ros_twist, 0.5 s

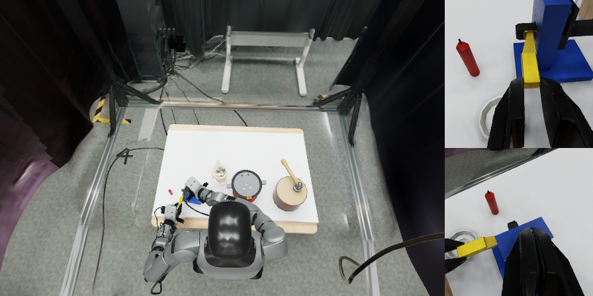R 293 194 123, 47 69 -56, 83 -56 1, 0. L 224 238 75, 90 -24 -37, -26 -97 1, 13. Camera -124 22 1224, 50 1 -87, 2 -100 0

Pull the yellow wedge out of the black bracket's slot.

right_twist: {linear: {x: 0.001, y: 0.000, z: 0.001}, angular: {x: 0.00, y: -0.01, z: 0.01}}
right_gripper: {position: 0.000}
left_twist: {linear: {x: -0.008, y: 0.005, z: 0.000}, angular: {x: 0.01, y: 0.00, z: 0.02}}
left_gripper: {position: 0.000}
